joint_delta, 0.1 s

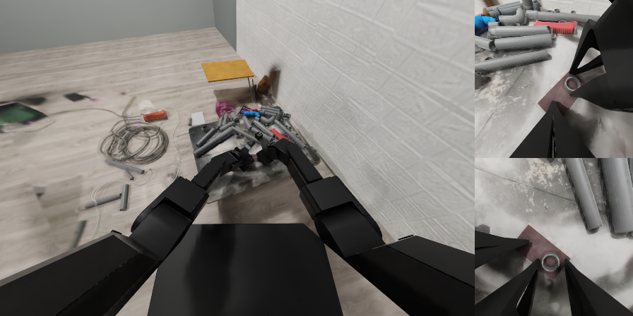R joints -22 5 19 -59 -7 23 55, 596 -101 16, 32 23 -92, 60 -80 0, 40. L joints 23 0 -32 49 4 -23 -18, 598 -43 15, 50 -58 -64, -76 -66 1, 0. Torso joints 260. Base. Camera 219 24 640, 52 -1 -86, -1 -100 0

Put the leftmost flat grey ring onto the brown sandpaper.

R500500500500500500500502 L500500499501499501489500 B500500500
